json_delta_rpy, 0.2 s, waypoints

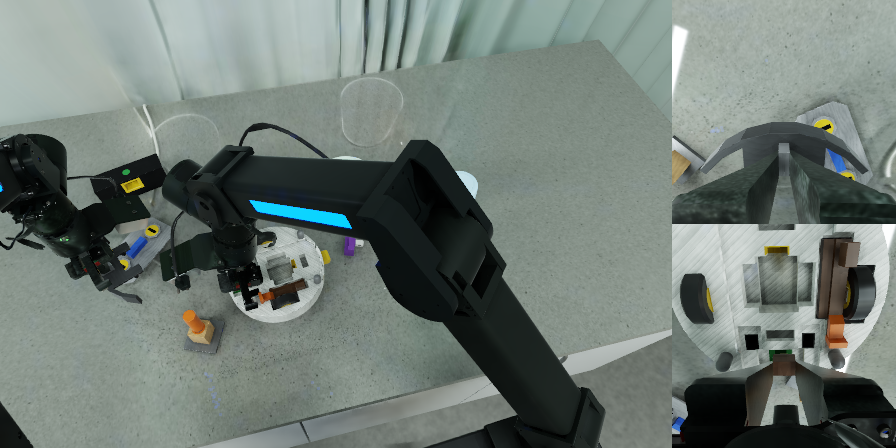R 335 84 88, -3 16 -99, -100 -6 2, 19. L 399 281 108, 0 0 -100, 93 38 0, 8. Camera 28 15 713, 50 -15 -85, -26 -96 1

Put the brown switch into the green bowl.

{"right": {"position": {"x": 0.2, "y": -0.2, "z": 26.2}, "rotation": {"roll": 0.3, "pitch": -0.3, "yaw": -0.3}, "grip": 0.00}, "left": {"position": {"x": -0.1, "y": 0.0, "z": 0.1}, "rotation": {"roll": 0.0, "pitch": -0.1, "yaw": 0.1}, "grip": 0.00}}
